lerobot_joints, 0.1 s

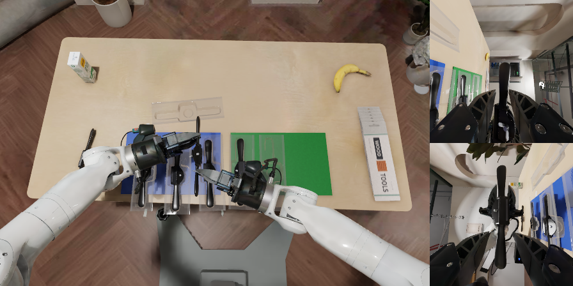R joints -38 -47 -2 -90 140 15 29, 412 83 171, 29 96 3, 3 2 -100, 43. L joints 25 -38 14 -70 -144 35 -46, 509 107 173, 40 -92 0, 0 -1 100, 24. Camera 293 32 854, 29 3 -96, 7 -100 -1
{"right_j1.pos": -37.8, "right_j2.pos": -47.3, "right_j3.pos": -1.7, "right_j4.pos": -89.9, "right_j5.pos": 140.4, "right_j6.pos": 15.2, "right_j7.pos": 28.5, "right_grip.pos": 54, "left_j1.pos": 24.7, "left_j2.pos": -38.3, "left_j3.pos": 13.5, "left_j4.pos": -69.5, "left_j5.pos": -144.5, "left_j6.pos": 34.6, "left_j7.pos": -45.7, "left_grip.pos": 30}

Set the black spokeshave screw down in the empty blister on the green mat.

{"right_j1.pos": -37.7, "right_j2.pos": -48.1, "right_j3.pos": -1.5, "right_j4.pos": -89.5, "right_j5.pos": 140.7, "right_j6.pos": 14.8, "right_j7.pos": 28.0, "right_grip.pos": 53, "left_j1.pos": 24.7, "left_j2.pos": -38.3, "left_j3.pos": 13.5, "left_j4.pos": -69.5, "left_j5.pos": -144.5, "left_j6.pos": 34.6, "left_j7.pos": -45.7, "left_grip.pos": 0}
